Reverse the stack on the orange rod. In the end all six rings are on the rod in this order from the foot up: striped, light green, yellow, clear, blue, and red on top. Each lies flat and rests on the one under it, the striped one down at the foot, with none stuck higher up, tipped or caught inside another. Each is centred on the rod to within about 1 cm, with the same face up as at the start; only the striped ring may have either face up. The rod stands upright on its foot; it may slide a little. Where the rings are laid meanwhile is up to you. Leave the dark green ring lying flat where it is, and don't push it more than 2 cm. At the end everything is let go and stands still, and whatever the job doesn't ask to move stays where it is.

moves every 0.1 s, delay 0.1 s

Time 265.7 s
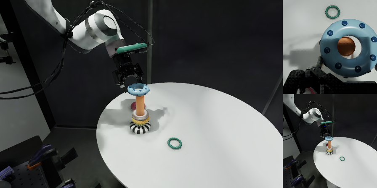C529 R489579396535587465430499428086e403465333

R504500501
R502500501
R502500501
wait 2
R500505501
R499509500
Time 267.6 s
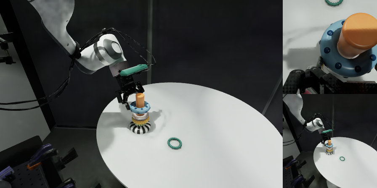C529 R489603396535587464431499428086e410473343

R500507501
R500507501
R501507500
R501505500
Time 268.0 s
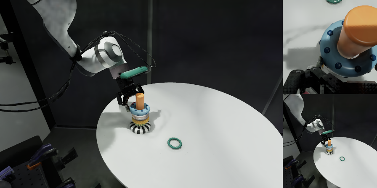C529 R489606396535587464431499428086e411474344

R501502501
R500499501500500499514
hold
hold
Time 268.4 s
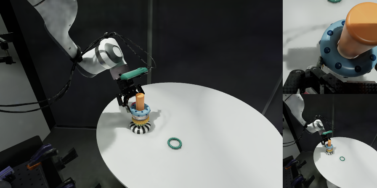C529 R489606396536586465431499428088e411474344

hold
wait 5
R490495510
R480490520
R480491518
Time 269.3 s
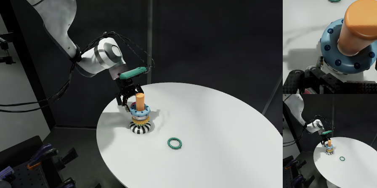C529 R486605400537586465431500428088e410474345

R487497521499501500500
R493504526498501499500
R492504529498501498500
R494508530497501497500
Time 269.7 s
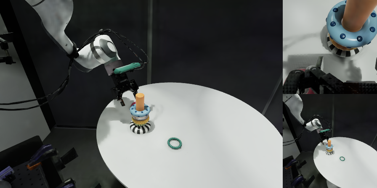C529 R480604410538584462430500428088e409477350

R501512528497502497500
R505517533496502497500
R502513525497501498500
R501510523497501498500
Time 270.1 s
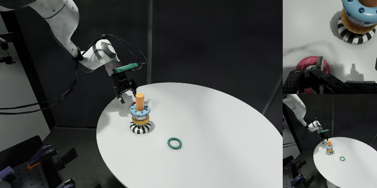C529 R480610421541581458429499429088e409487360

R502511523497502497500
R502516529496502497500
R500515524497501498500
R502508517498501499500
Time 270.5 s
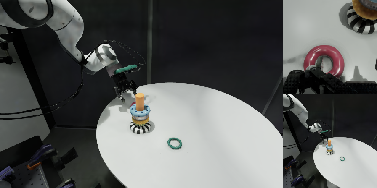C529 R480615430544577454428499430088e409497367

R502505512499501499500
R501508512498501499500
R500508510
R501505508
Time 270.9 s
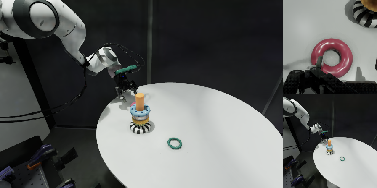C529 R481617435545575452428500431088e409504371

R501504506500501500500
R500504506
R500506507499501499500
R500505506
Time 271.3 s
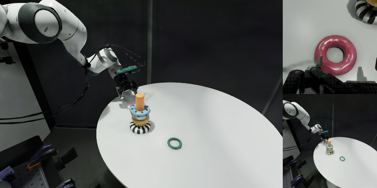C529 R481618437546574451427500432088e409508373

R500503504
R500502501
hold
hold
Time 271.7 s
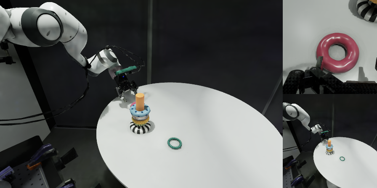C529 R481619438546574451427500432088e409510374

hold
R498506509500495501500
R497511519499490501500
R501518513500493500500
R506520500
R512517494
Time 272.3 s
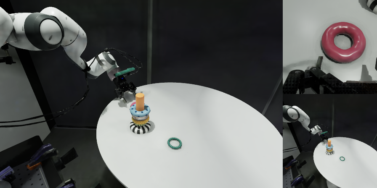C529 R481625441549574454433499426088e408513375

R507509498
R503505499
R504504497
R508506495
